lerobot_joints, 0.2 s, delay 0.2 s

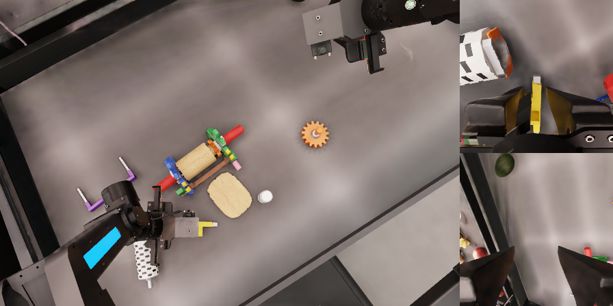R joints -7 112 66 -14 0 -79, 446 -302 329, 48 -7 -87, -83 28 -48, 53. L joints -8 167 92 -20 10 119, 363 167 14, -13 -17 -98, 80 -59 0, 30. Camera 298 22 767, 16 -11 -98, -58 -81 -1
{"right_j1.pos": -7.0, "right_j2.pos": 111.7, "right_j3.pos": 65.6, "right_j4.pos": -14.1, "right_j5.pos": 0.0, "right_j6.pos": -78.7, "right_grip.pos": 64, "left_j1.pos": -8.3, "left_j2.pos": 167.3, "left_j3.pos": 92.5, "left_j4.pos": -19.6, "left_j5.pos": 9.8, "left_j6.pos": 119.5, "left_grip.pos": 35}

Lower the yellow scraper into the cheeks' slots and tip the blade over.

{"right_j1.pos": -7.0, "right_j2.pos": 111.7, "right_j3.pos": 65.6, "right_j4.pos": -14.1, "right_j5.pos": 0.0, "right_j6.pos": -78.7, "right_grip.pos": 63, "left_j1.pos": -8.3, "left_j2.pos": 167.3, "left_j3.pos": 92.6, "left_j4.pos": -19.6, "left_j5.pos": 10.0, "left_j6.pos": 119.4, "left_grip.pos": 0}
